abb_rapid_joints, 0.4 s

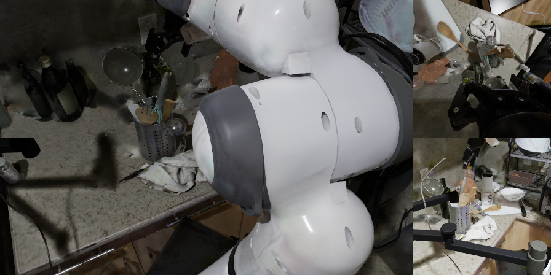R joints 53 -9 -10 -115 16 115 -31, 374 415 358, -6 29 -96, -91 37 17, 88. Camera -206 -2 874, 58 31 -76, 47 -88 0
MoveAbsJ [52.6,-8.6,-10.1,-114.9,15.7,115.4,-31.0], vmax, fine, tool0;
g_MoveTo 87.6;

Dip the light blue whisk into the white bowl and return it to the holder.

MoveAbsJ [52.5,-7.4,-10.4,-113.3,14.6,113.0,-30.8], vmax, fine, tool0;
g_MoveTo 88.2;
